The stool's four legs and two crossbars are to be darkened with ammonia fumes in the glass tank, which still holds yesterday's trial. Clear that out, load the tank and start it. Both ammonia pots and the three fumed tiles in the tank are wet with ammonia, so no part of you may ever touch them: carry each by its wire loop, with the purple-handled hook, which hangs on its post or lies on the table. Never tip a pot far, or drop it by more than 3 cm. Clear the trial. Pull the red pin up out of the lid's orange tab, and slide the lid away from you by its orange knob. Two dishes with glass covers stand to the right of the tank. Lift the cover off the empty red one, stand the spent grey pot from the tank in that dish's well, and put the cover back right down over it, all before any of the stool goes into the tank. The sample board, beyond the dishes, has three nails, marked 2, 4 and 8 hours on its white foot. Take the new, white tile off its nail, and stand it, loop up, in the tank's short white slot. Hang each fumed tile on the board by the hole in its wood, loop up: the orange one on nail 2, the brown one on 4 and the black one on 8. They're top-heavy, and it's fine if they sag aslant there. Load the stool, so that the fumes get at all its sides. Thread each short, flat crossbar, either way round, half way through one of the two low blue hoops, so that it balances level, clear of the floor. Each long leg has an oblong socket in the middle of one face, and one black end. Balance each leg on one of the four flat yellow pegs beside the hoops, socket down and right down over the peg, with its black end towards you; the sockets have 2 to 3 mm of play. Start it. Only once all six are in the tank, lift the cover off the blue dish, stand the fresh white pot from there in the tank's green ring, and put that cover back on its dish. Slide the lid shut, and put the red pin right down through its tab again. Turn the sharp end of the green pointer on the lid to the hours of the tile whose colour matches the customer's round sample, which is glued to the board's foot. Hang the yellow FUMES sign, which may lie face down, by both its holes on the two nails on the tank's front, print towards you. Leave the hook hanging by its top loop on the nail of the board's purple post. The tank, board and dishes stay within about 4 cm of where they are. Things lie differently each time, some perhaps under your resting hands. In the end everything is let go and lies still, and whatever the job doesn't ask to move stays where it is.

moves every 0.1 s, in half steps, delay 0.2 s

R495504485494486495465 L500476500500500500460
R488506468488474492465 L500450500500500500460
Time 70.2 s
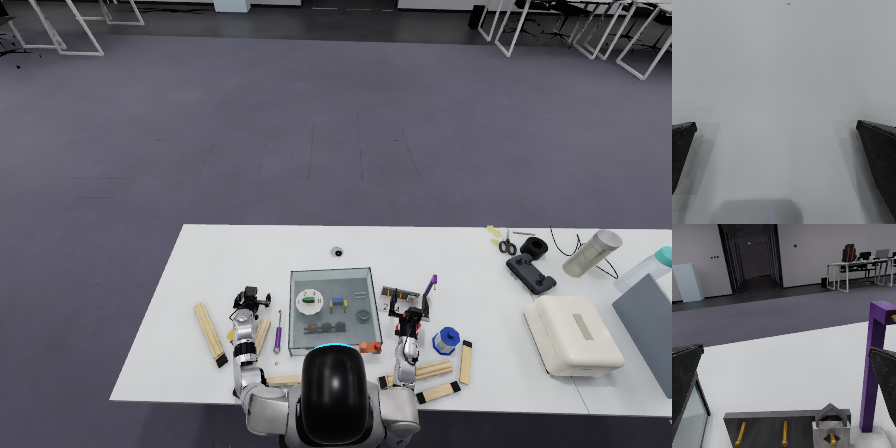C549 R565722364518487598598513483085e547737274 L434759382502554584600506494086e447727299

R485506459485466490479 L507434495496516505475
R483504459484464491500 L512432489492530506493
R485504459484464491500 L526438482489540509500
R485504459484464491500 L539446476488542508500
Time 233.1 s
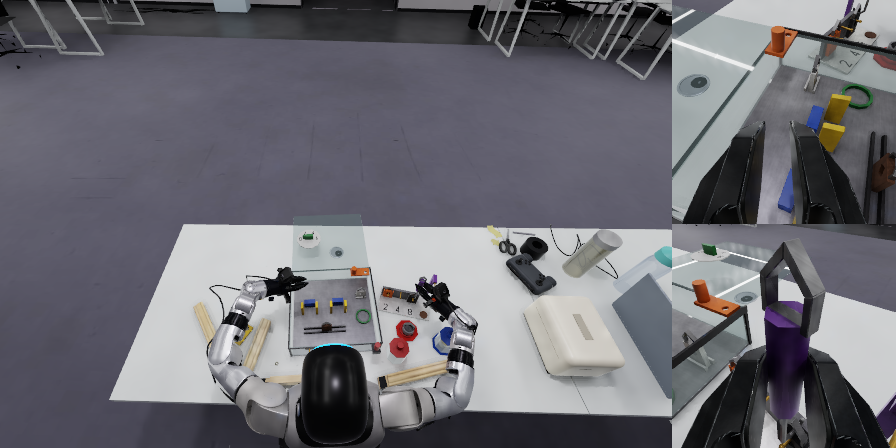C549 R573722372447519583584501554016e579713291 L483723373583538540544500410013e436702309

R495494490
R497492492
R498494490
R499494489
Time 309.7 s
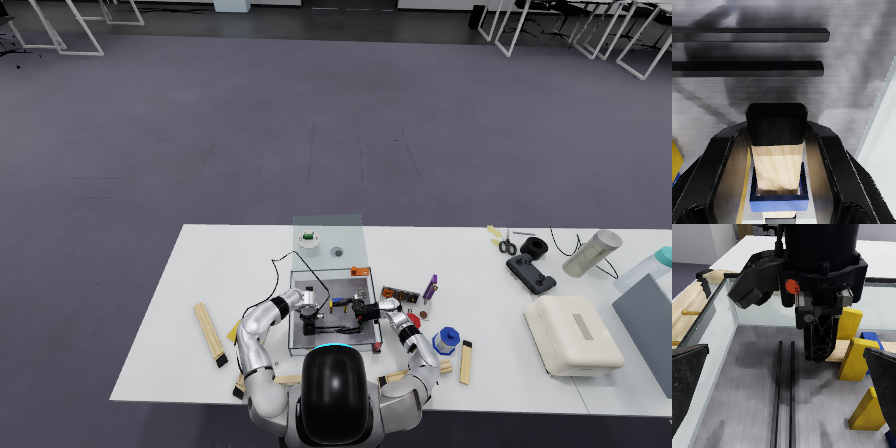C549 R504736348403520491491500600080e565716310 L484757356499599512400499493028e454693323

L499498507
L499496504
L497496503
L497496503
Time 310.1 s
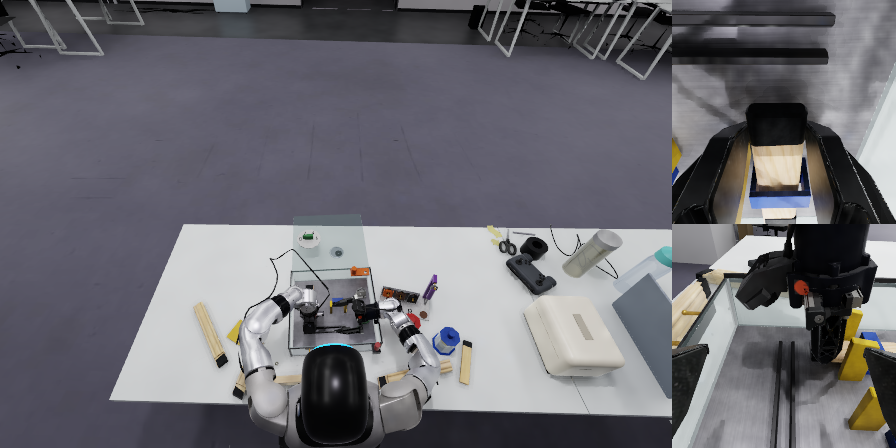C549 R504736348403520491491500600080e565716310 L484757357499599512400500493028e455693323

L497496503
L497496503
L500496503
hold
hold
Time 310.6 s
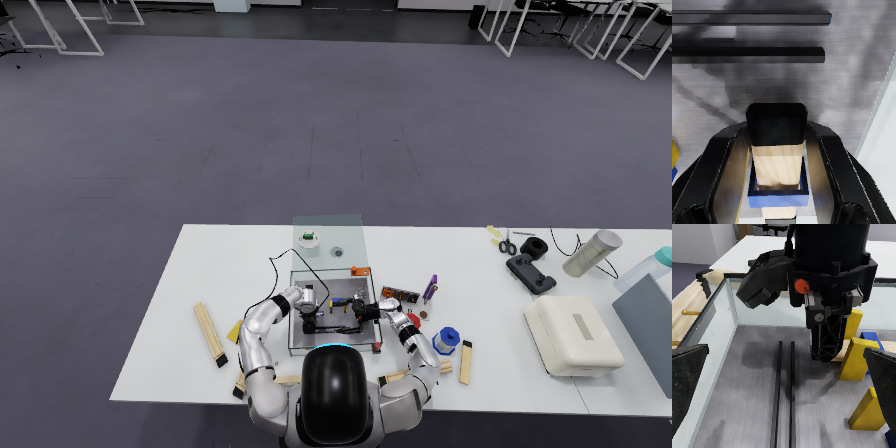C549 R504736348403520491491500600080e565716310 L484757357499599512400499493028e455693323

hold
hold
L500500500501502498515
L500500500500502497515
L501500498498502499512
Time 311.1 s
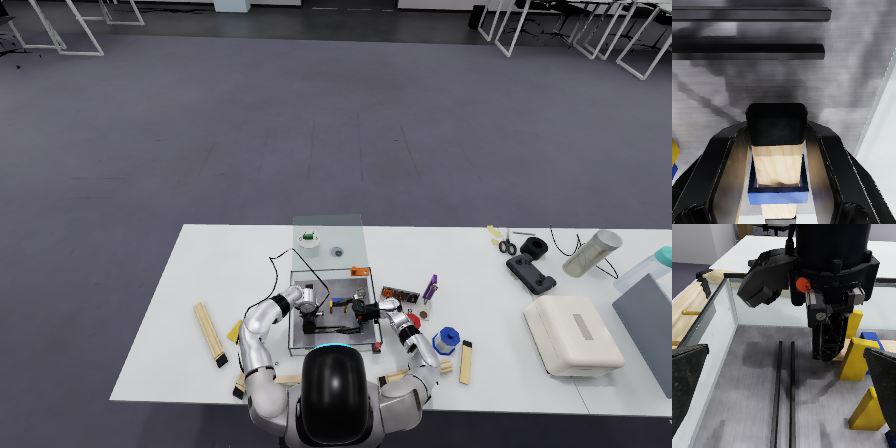C549 R504736348403520491491500600080e565716310 L484756357499599513400500493029e455693323

hold
hold
hold
hold
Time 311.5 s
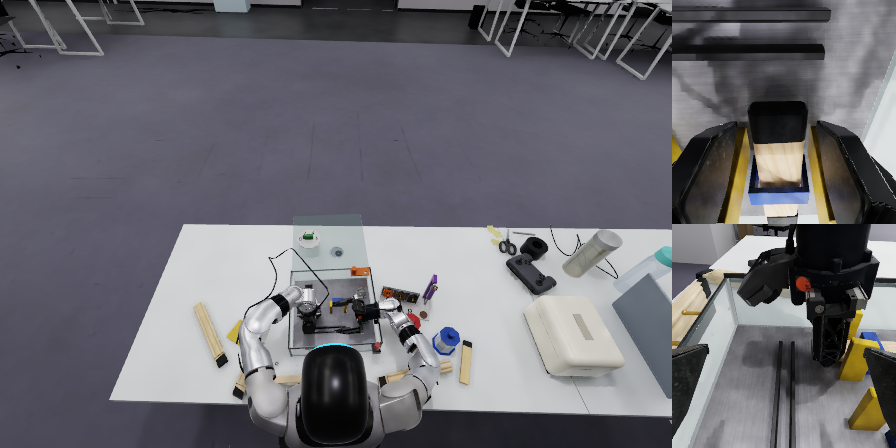C549 R504736348403520491491500600080e565716310 L484756357499599512400500494042e455693323

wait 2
L500494500
L501486498
L501480496500498500500
L502478494
L505478494
L505480494
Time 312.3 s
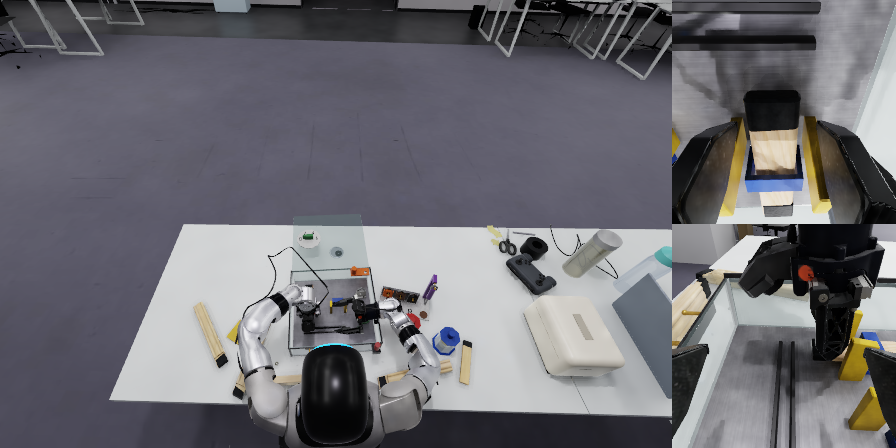C549 R504736348403520491491500600080e565716310 L483754357498599513400499493042e455692323

L505470494
L504460493
L505454491
L506456490
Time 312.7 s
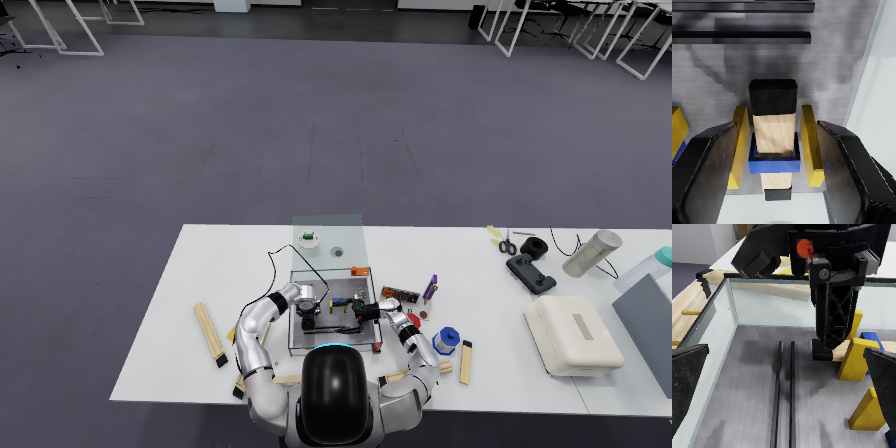C549 R504736348403520491491500600080e565716310 L483749357498599513400499492042e454689323

L506474490
L506488492
L504498495
L503498497
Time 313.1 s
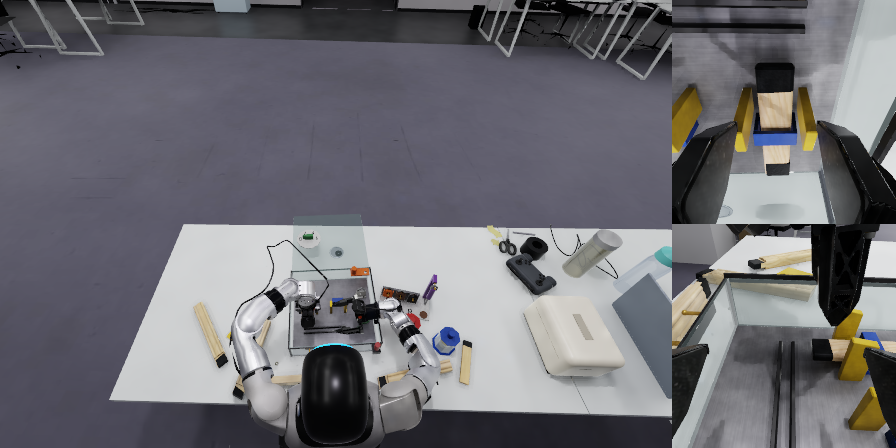C549 R504736348403520491491500600080e565716310 L484743356498599513400499492042e452686322

L504498498
L504498498
hold
hold
hold
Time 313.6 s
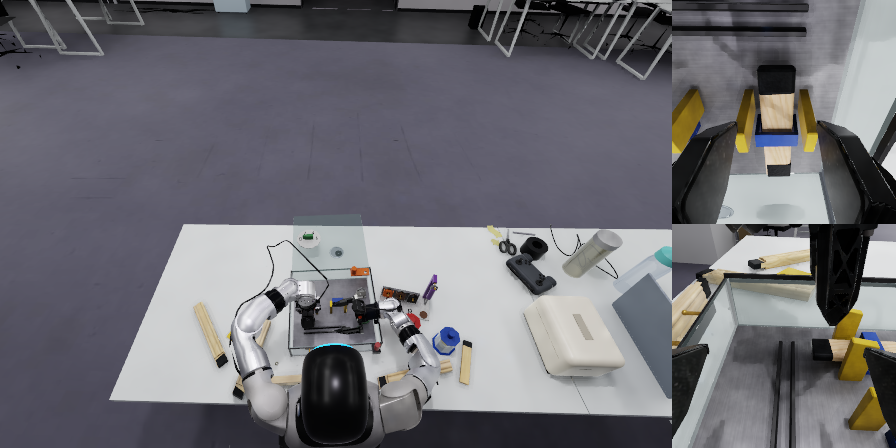C549 R504736348403520491491500600080e566716310 L484743356499599513400500492042e452686322

hold
R508490499508494488474
R517478499518488476474
R531476495523484467486
R539482491524482465500
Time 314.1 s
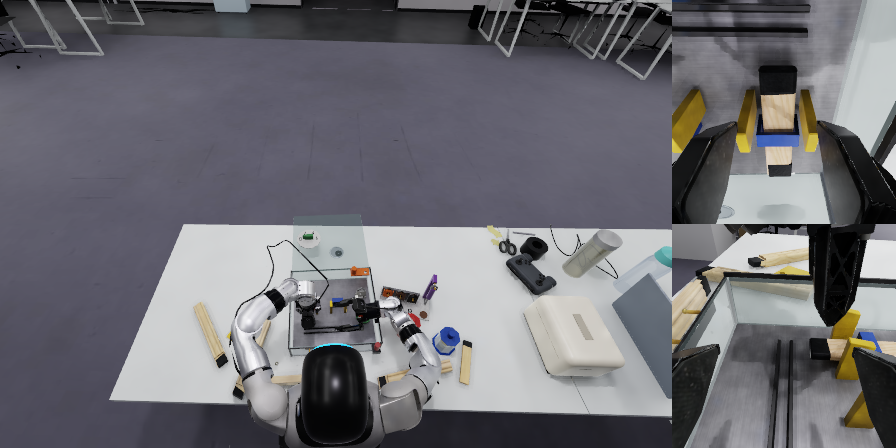C549 R505735348404524490489498599062e566715310 L484743356499599513400500492042e452686322

R555486491524482465500
R565488492524484465500
R573490491523484467500
R579490491524484468500
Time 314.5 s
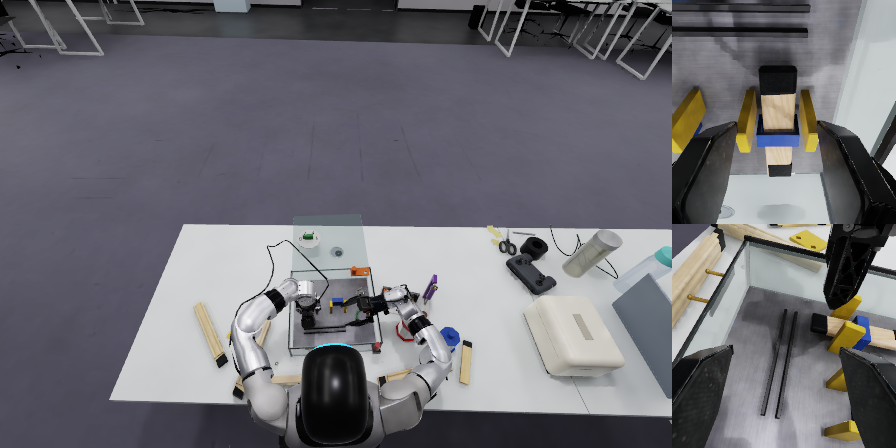C549 R514731347412546485477486596054e571706311 L484743356499599513400500492042e452686322

R555492494518488479500
R556494496517490480500
R566494493519488477500
R565494495518492479500e518464482
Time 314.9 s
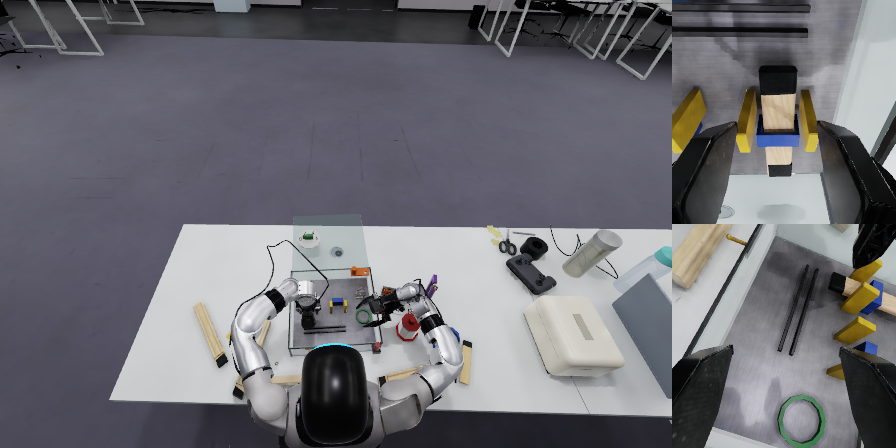C549 R526730346423562484465480592054e576700308 L484743356499599513400500492042e452686322

R565496492518490479500e518464479
R570500486515490479500
R567502486514490480500
R571502484515490479500
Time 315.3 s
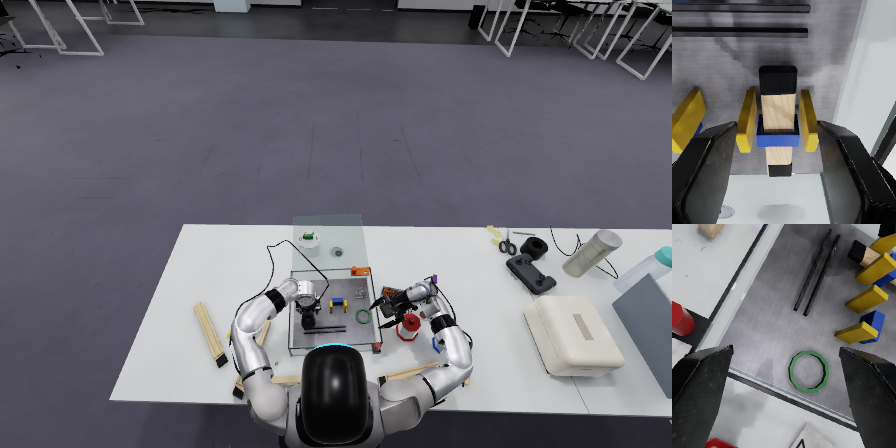C549 R537728344434574487456476586054e579695305 L484743356499599513400500492042e452686322

R578502483519490477500
R574500484518490479500
R574502484518490479500e511468472
R578502483519490477500e509466471
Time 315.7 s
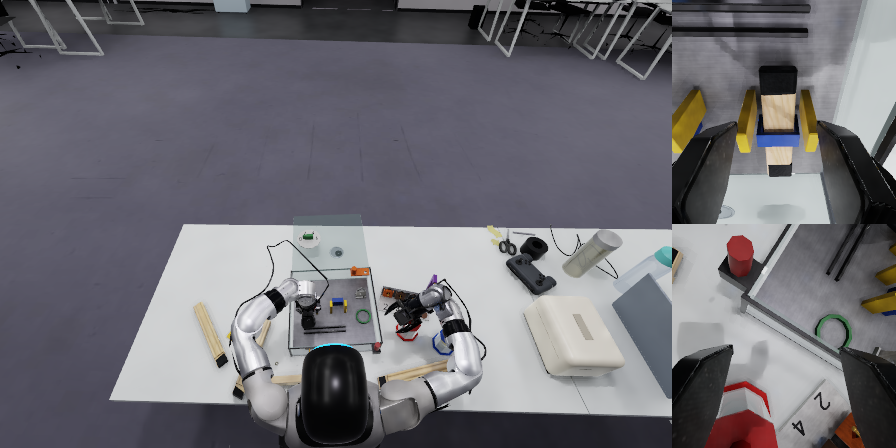C549 R550729340445583490446474580054e581691300 L484743356499599513400500492042e452686322

R578508477517492477500
R573512473515490479500
R580510471515490476500
R577508474515492476500
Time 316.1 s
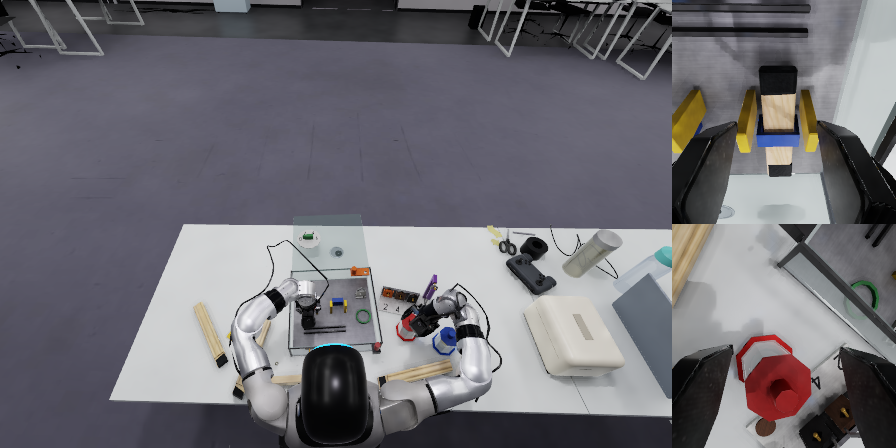C549 R562729337457590497437473573054e583686295 L484743356499599513400500492042e452686322

R577508474518492476500
R580510471519490474500
R565508476514492480500
R558508478513492482500
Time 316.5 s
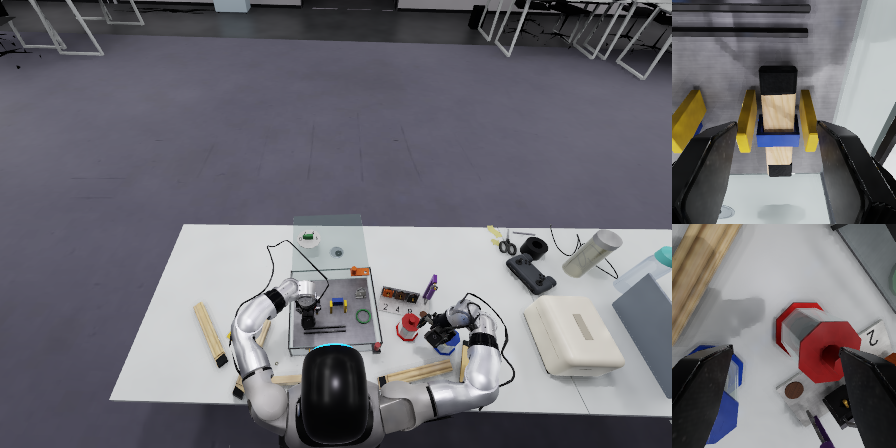C549 R575730332470595504429475566054e584682290 L484743356499599513400500492042e452686322

R558508478513494482500
R562510474510496479500
R554508477511496481500
R545508481509498484500
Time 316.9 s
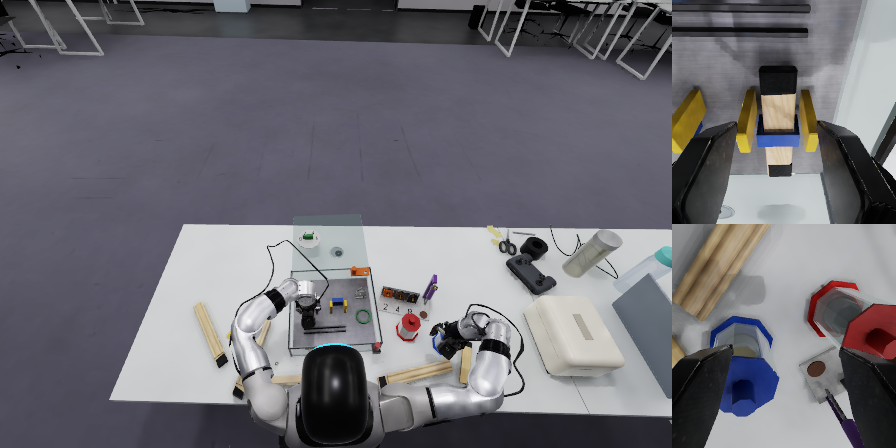C549 R584732328479597511423477560054e584679287 L484743356499599513400500492042e452686322

R537508484505496485500
R530508489505498488500
R536508483502500488500
R542512478505500485500
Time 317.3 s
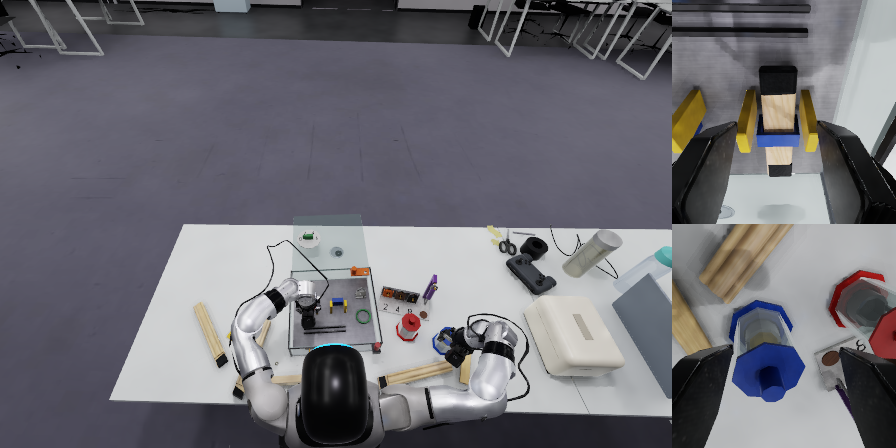C549 R589733326485598516419479555054e582675284 L484743356499599513400500492042e452686322

R549516473506498484500
R554518470507498480500
R554522470507496480500
R553524472508496478500
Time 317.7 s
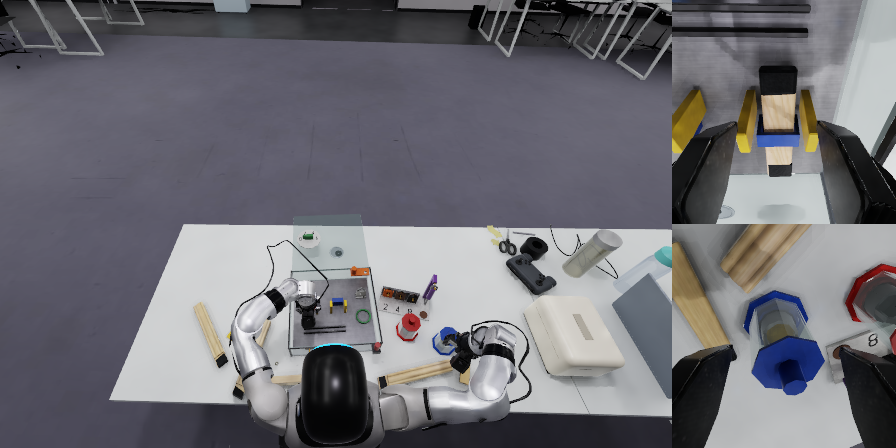C549 R593734324490597521417481552054e581671282 L484743356499599513400500492042e452686322

R552524470508496478500
R549524471510498479500
R547524472507498480500
R547528472508496478500
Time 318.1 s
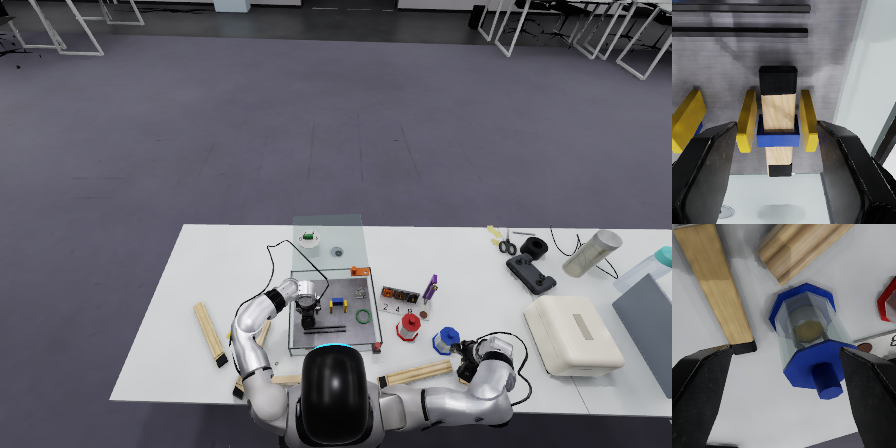C549 R599738321498596528413485547054e579668280 L484743356499599513400500492042e452686322

R547530472508494475500
R542524473508496478500
R535522475506498481500
R529522478504498483500
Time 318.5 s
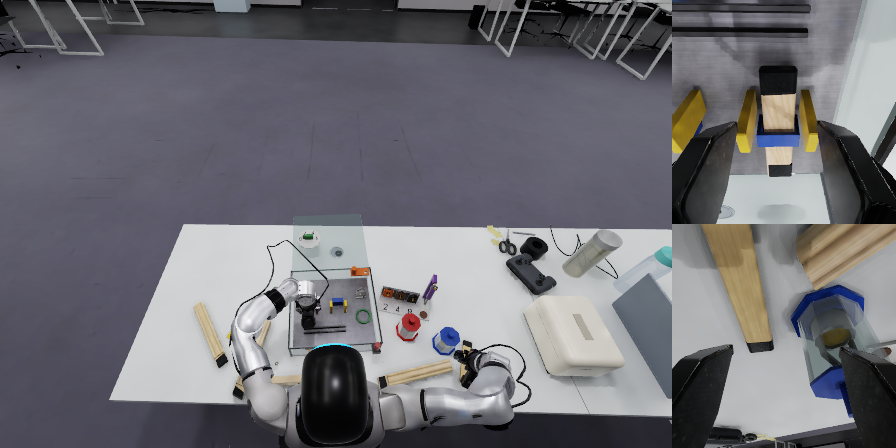C549 R604743319506593535410490542054e579667279 L484743356499599513400500492042e452686322

R528522479501498483500
R525520480500500484500
R525518480499500486500
R524518478500500487500
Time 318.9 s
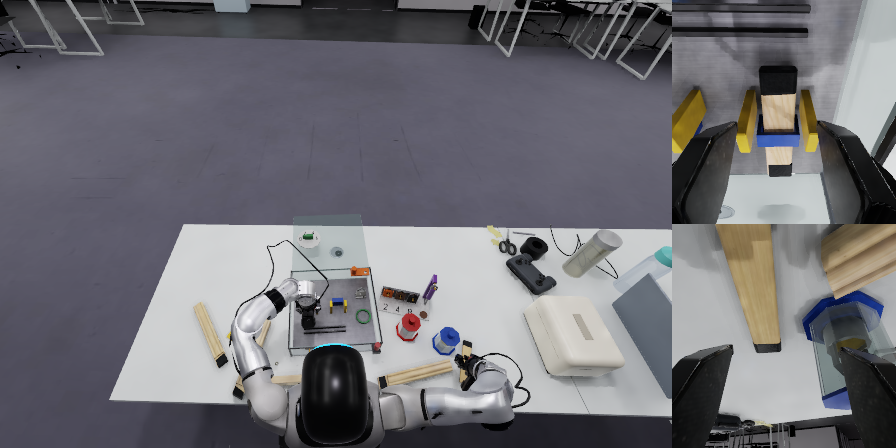C549 R605746318511591541408494539054e580668279 L484743356499599513400500492042e452686322

R524518478500498487500
R522512477498500487500
R521506478495500490500
R518504479495502493500
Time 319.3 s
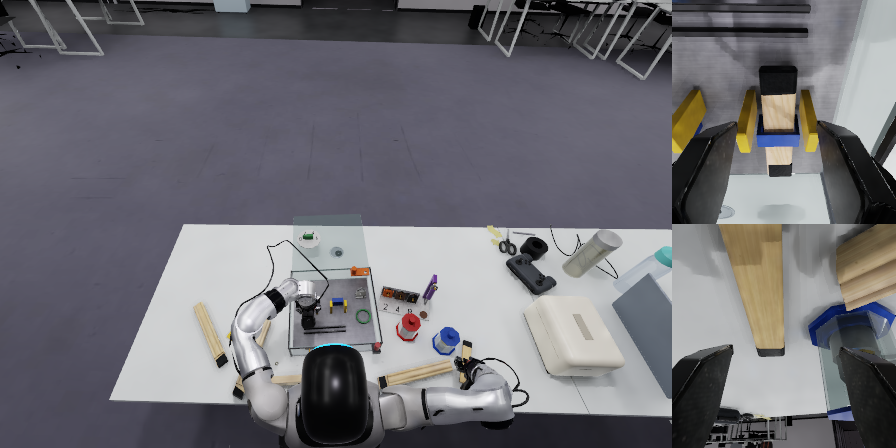C549 R606749318514588544407496537054e580670280 L484743356499599513400500492042e452686322

R521502478495502493500
R521502478494502495500
R518504479492502494500
R513502485494502495500
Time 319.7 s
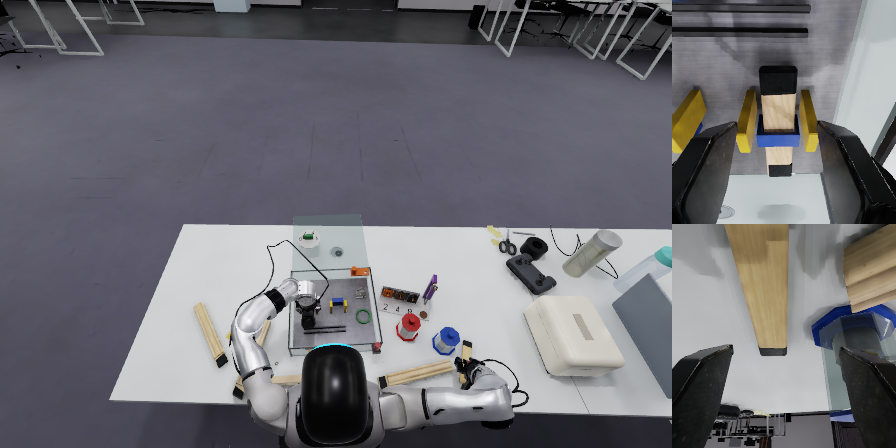C549 R607749318515588545407498537054e581670280 L484743356499599513400500492042e452686322

R509502489
R505500494
R504500495
hold
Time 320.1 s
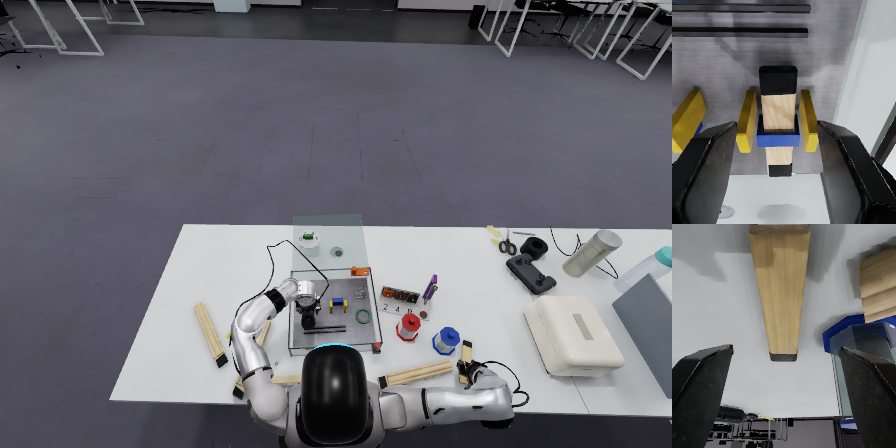C549 R609750316517589543407500537054e581670280 L484743356499599513400500492042e452686322

hold
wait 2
R505514510
R508528518502498501500
R508524518
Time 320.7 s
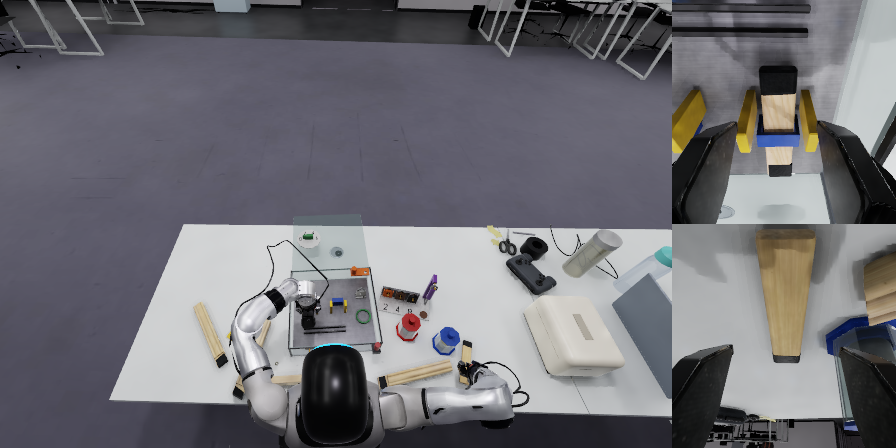C549 R609750315517589542407500538054e581671280 L484743356499599513400500492042e452686322

R510520516
R507518516503498500500
R504520517
R505514515
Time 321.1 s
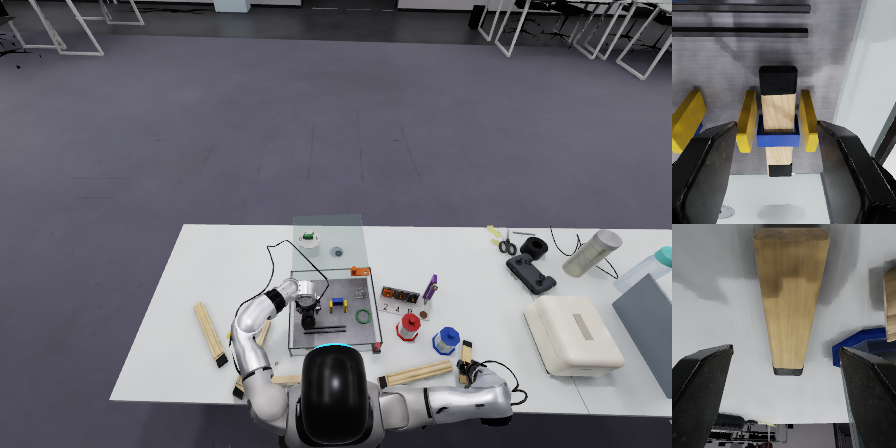C549 R610755317517589542407500537054e583675281 L484743356499599513400500492042e452686322

R502508513
R502508513
R501510514
R501508511
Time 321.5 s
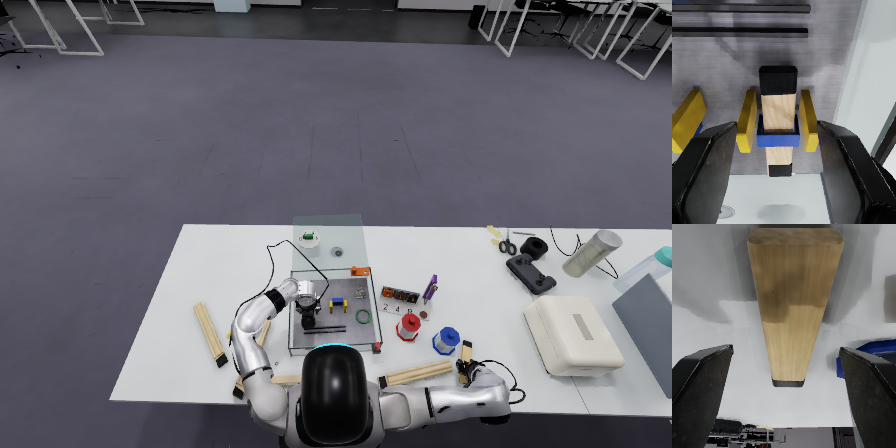C549 R611758319517589543407500536054e584678282 L484743356499599513400500492042e452686322

R502508510
R501510511
R501508511
R501502508
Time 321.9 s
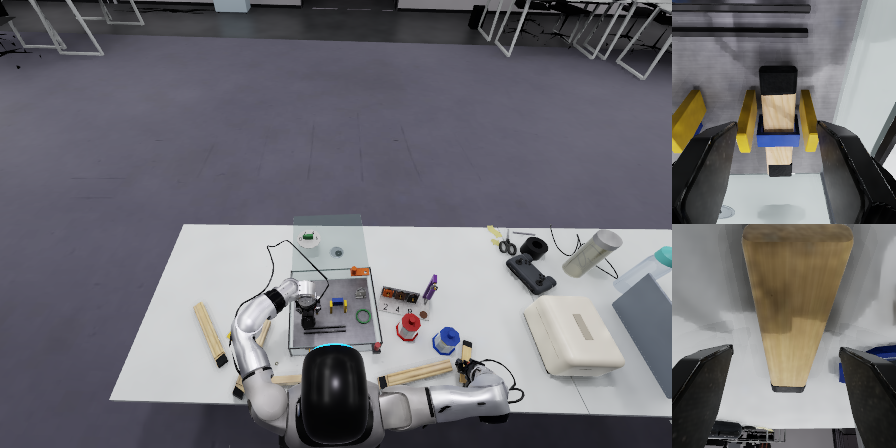C549 R611760320516589543407500536054e584680283 L484743356499599513400500492042e452686322

R499500507
R498500506
R498500506
R496500507
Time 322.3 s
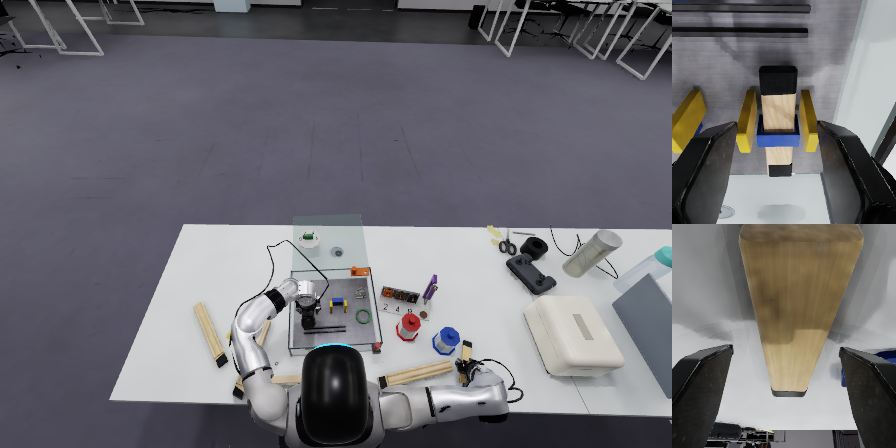C549 R612760320517589543407500536054e584681283 L484743356499599513400500492042e452686322

R498498506
hold
hold
hold
R500500500500498500460
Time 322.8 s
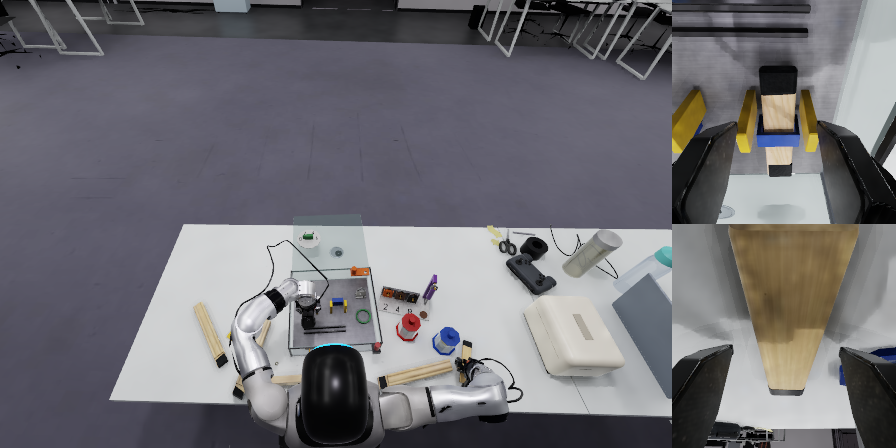C549 R611760321516589543407500536054e584681283 L484743356499599513400500492042e452686322

R500500500500498500460
R500500500501500498460
R500500500500500500473
R500500500500500500473
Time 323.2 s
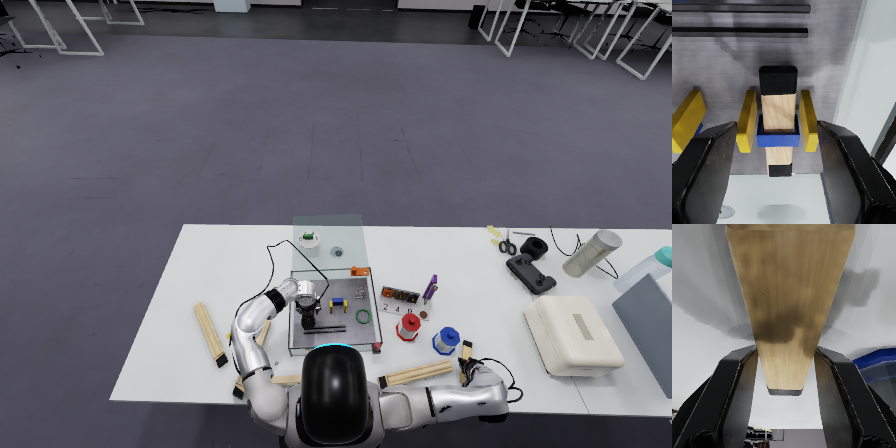C549 R611760321516589544407500536028e584681283 L484743356499599513400500492042e452686322

R501502498500500500473
hold
hold
hold
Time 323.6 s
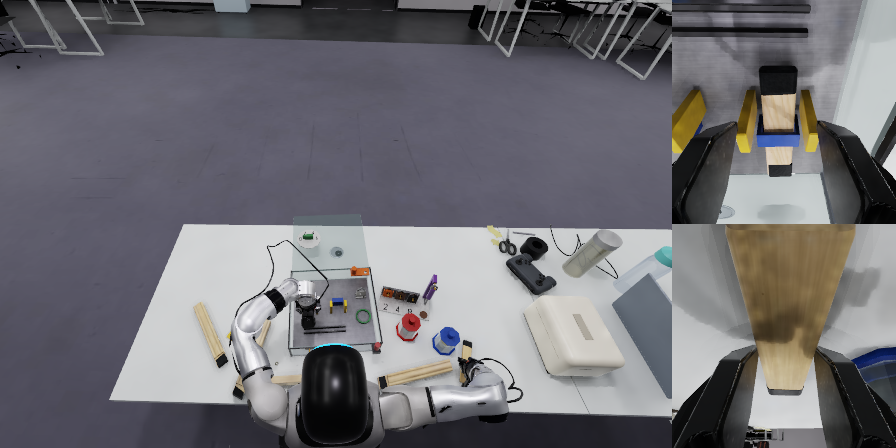C549 R611760321516588544406500535028e584681283 L484743356499599513400500492042e452686322

hold
R498480499 L515484489496498486509
R500460500 L530466481493498471509
R497446500 L545454472490496460500
R495442506 L550450472488498456500
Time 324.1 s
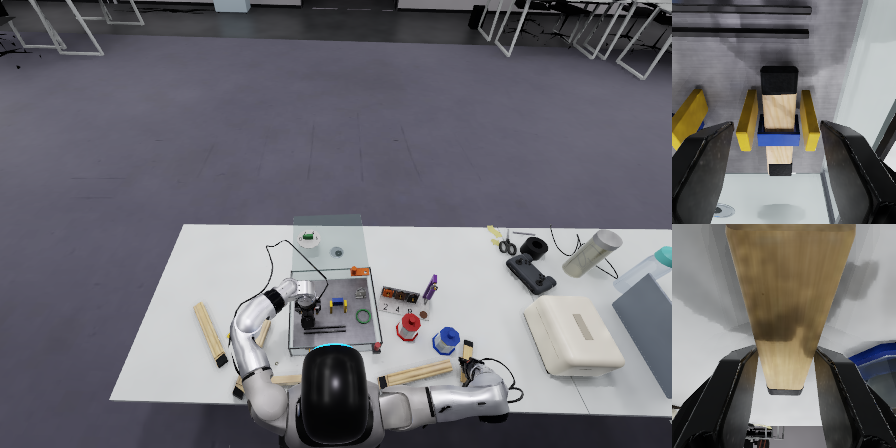C549 R612758321517588544407501536028e584679283 L485741355502599512400504491048e451685322

R489436507503500518490 L553448472489498454500
R484430510504502532490 L550446472488498453500
R478422510503504542490 L550448469486498454500
R473416514505504544490 L550450469486496454500
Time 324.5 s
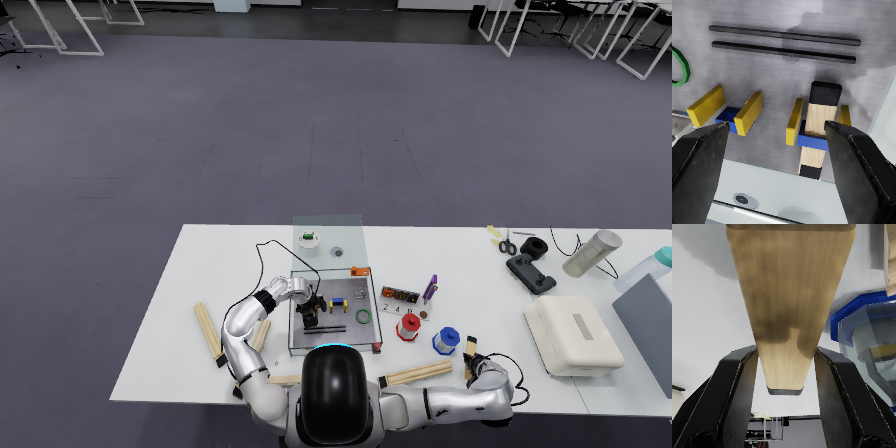C549 R611748321512589544407495535028e582673281 L492733351527596507405527488050e447684319

R463416516505504544490 L549448471486496454500
R456418518505504544490 L547448472486496454500
R448420518505504544490 L549446471486496454500
R443422520505504544490 L549446471486496454500
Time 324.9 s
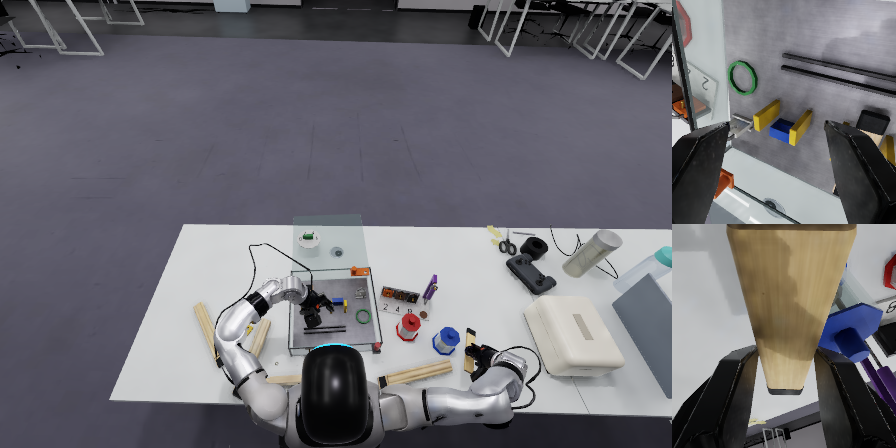C549 R606735323489588546412470538028e581670280 L500725346551586501415550483050e443684317

R436428522505504544490 L546446471485496453500
R435432524505504544490 L545446472486496451500
R427442524505502546490 L545444472488496453500
R425446526505502546490 L546442474486496454500
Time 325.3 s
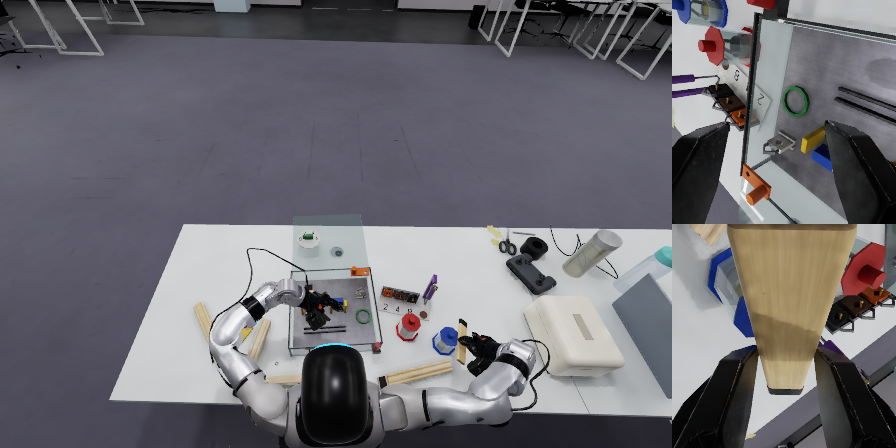C549 R596723326468582548425447539028e580670281 L507716342571570497431569477050e440685315

R421454527506502545490 L546442474486496454500
R418458528506504545490 L543442474486496454500
R416466528508502546490 L528460482492496469500
R416472528508502546490 L512478492495498485500
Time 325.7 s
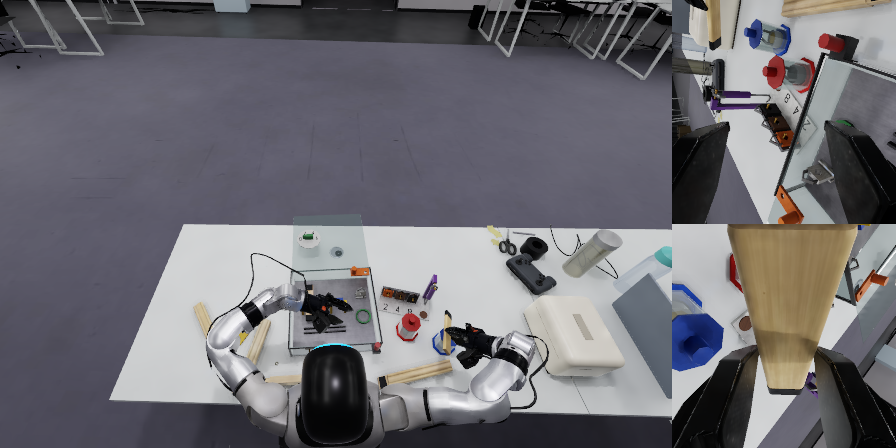C549 R584716330449570550442429541028e581671282 L515707337587548494452583470050e439687313

R416480528508502546490 L503492500497498495500e498512499
R413482531508504546490 L500496500e498512499
R413486531508504546490 L500496500
R413490531508504546490
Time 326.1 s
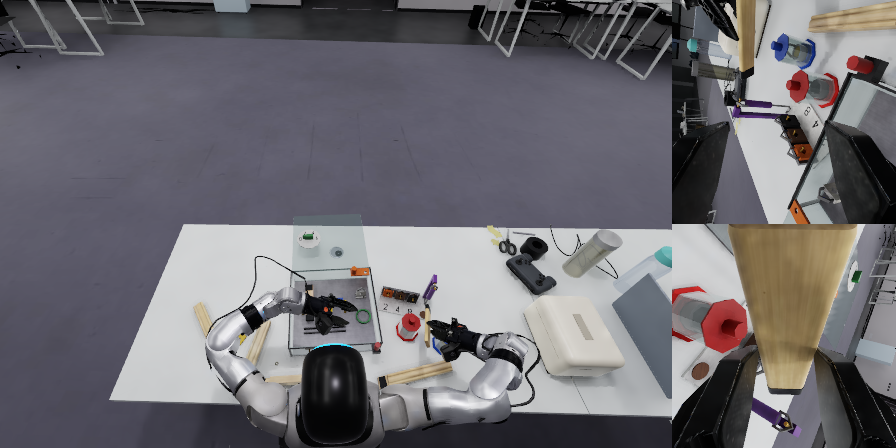C549 R570714333434554552464416540028e581671282 L518704335591540494460586468050e438688313

R441490523507502532490
R442492522507504532490
R432496524507504538490
R445496519505502531490
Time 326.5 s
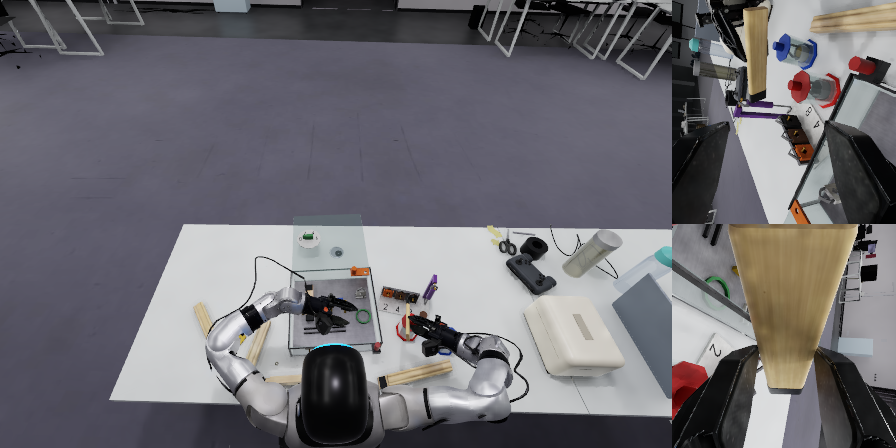C549 R558714337425536555484409539028e582673283 L518704335592540494461586468050e438689313

R443494520505502531490
R436494522506504536490
R446492517505502531490
R452488517505502528490
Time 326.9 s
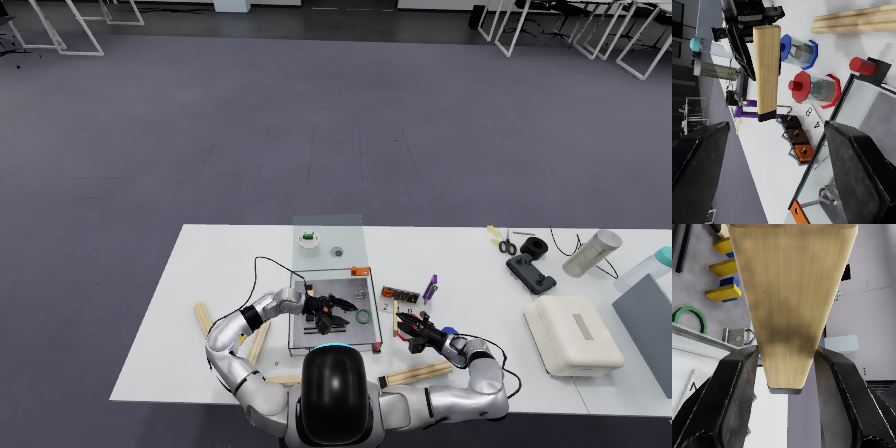C549 R548716340420521557502407538028e583677284 L518704335592539494461586467050e438689313

R453484518505502528490
R449484517505502531490
R466482513504502520490
R471480509506500518490
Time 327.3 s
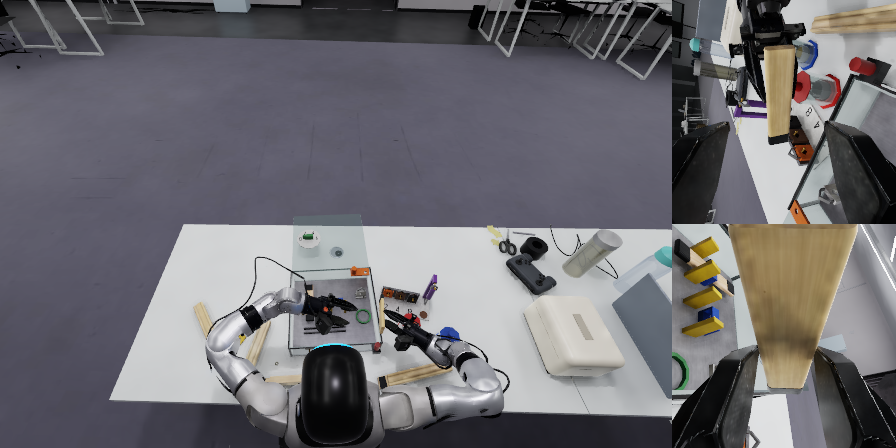C549 R540717343419507558519409537028e585683286 L518704335592539494461586467050e438689313

R472478511506500518490
R471478509506500518490
R475476508505500515490
R476476506505500515490
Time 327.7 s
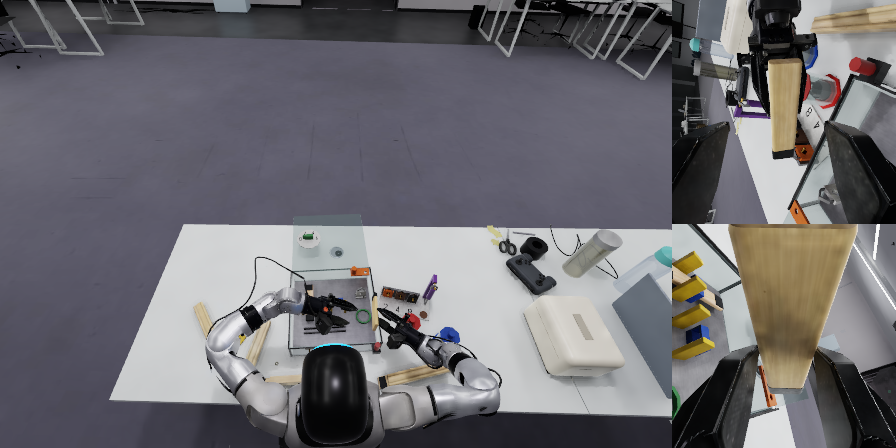C549 R535717344420499559527411536028e585688288 L518704335592539494461586467050e438689313

R478476507505500515490
R478474507505500515490
R479476506507498514490
R485478503505498510490e501514498
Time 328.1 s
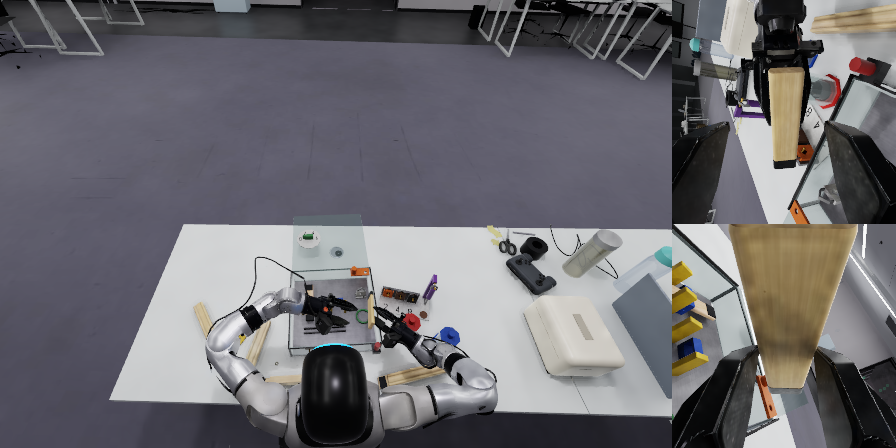C549 R532716345420494560533412535028e585690288 L518704335592539494461586467050e438689313

R490478502505498507490
R492476503506498505490
R489474504508498506490
R492478501506498505490
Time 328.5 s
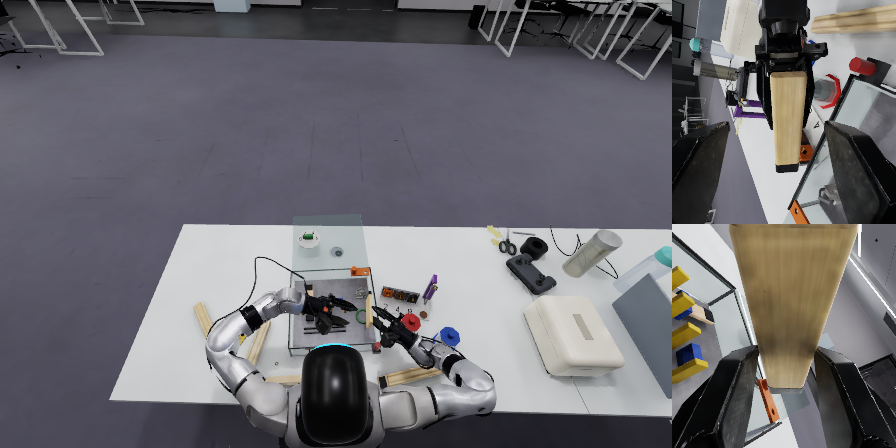C549 R531716346421492561536414535028e585692288 L518704335592539494461586467050e438689313

R494484500
R497490500
R499496502
hold
